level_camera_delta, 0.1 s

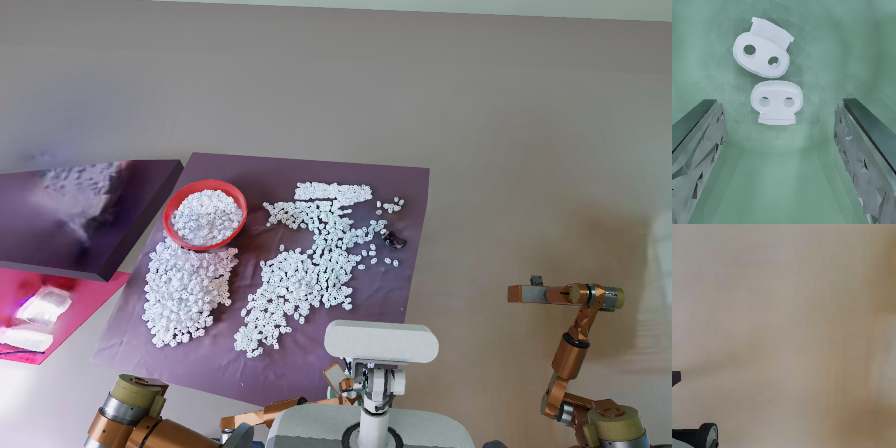R 543 1195 391, 2 96 29, 100 0 -7, 84. L 28 1314 131, -1 100 0, 57 0 -82, 36. Camera 1358, 0 89 46, 100 0 0

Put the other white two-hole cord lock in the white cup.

R500500500 L502486499500500500499
